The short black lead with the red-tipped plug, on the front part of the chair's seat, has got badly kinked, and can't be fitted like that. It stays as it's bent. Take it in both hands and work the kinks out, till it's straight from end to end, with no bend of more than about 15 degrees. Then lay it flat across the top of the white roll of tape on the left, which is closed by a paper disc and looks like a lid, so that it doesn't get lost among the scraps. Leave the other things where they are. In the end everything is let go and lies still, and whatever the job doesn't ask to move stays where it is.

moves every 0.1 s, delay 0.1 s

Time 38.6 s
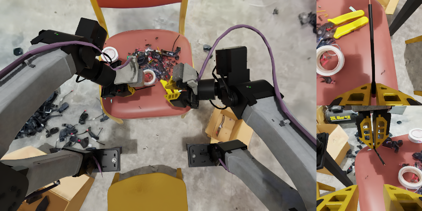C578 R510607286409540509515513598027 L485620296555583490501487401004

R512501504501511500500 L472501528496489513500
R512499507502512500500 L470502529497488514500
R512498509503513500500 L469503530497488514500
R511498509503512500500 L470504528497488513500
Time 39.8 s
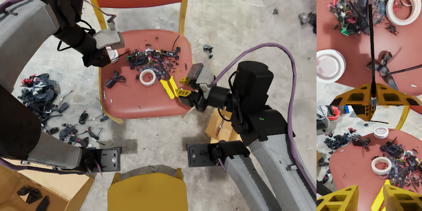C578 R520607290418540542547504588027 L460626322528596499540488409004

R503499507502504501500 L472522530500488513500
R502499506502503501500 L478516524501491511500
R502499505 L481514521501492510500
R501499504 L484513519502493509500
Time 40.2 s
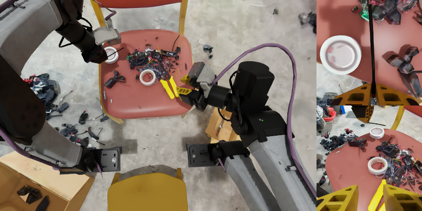C578 R520607291419540544549503587027 L455632328519598500549490413004

R501499503 L485514519501493508500
R500499502 L485515517501494508500
R500498502 L486512516501494507500
L487510515502495507500
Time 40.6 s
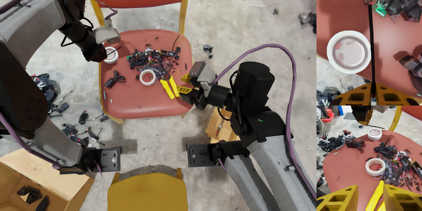C578 R521606292420538545550502587027 L452635331514599500554492416004

L488509515502495506500
L488510514502496506500
L488511514501496506500
L489509513501496506500
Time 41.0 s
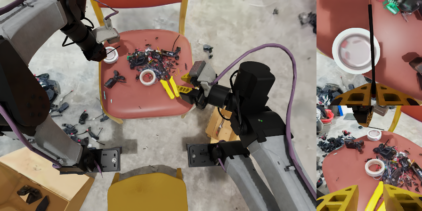C578 R521606292420538546550502587027 L451637332512599501556494418004

L491506511501497505500
L492504509501498504500
L493503509501499504500
L493503509501499503500
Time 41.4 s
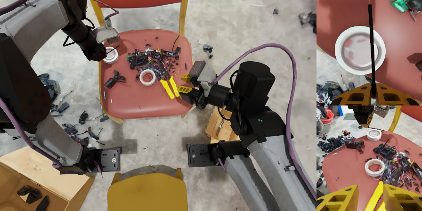C578 R521606292420538546550502587027 L450638333510599501558495419004

L493503508501499503500
L494503505
L496502503
L498501502
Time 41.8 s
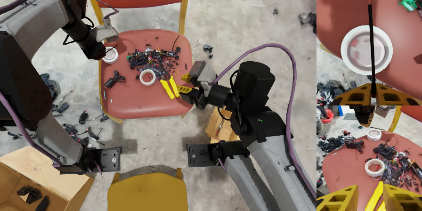C578 R521606292420538546550502587027 L448639335508600501558497419004

L499500502
hold
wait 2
L499503500501500498500
L497507501503500497500
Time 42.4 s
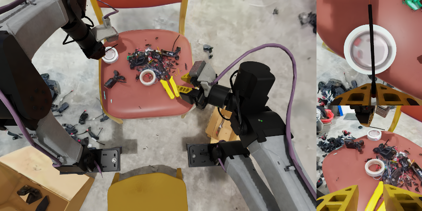C578 R521606292420538546550502587027 L448639335507600502559498419004

L498510500502500497500
L501513497501500497500
L505512497500502497500
L506513496500502497500
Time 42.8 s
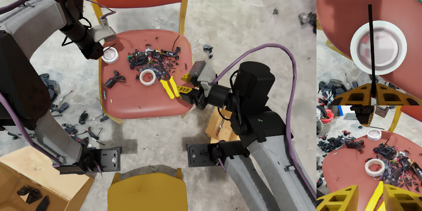C578 R521606292420538546550502587027 L446641336508600505560500420004

L505513495499502497500
L505512494499502497500
L505511495498502498500
L505510495499502498500
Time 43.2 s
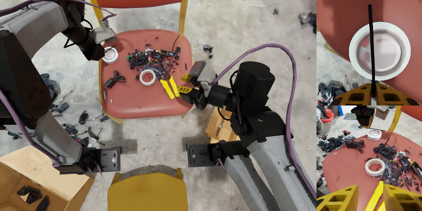C578 R521606292420538545550502586027 L446643337508600506560500420004

L505508494498502498500
L505507494498502498500
L505506494498502498500
L505505494498502498500
